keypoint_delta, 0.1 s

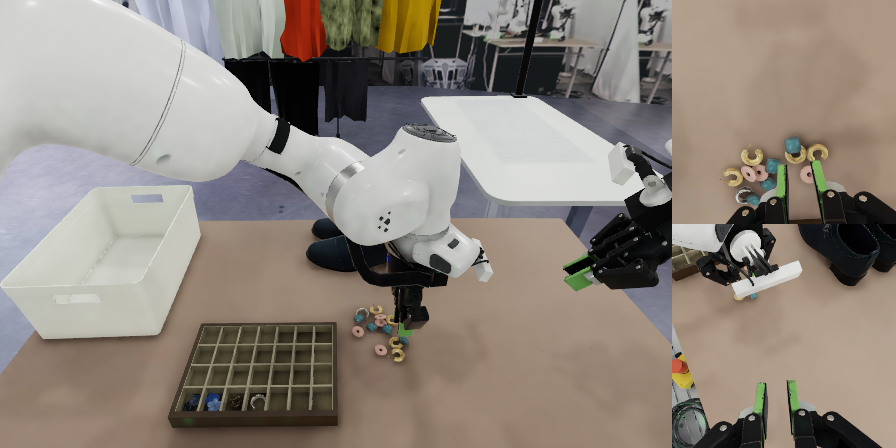R 343 370 405, -53 82 22, 38 0 92, 22. L 114 517 445, 0 100 -1, 11 -1 -99, 26. Camera 577, 0 57 82, 100 0 0

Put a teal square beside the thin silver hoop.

R500500500502500504498501496 L515499507507500498492500504
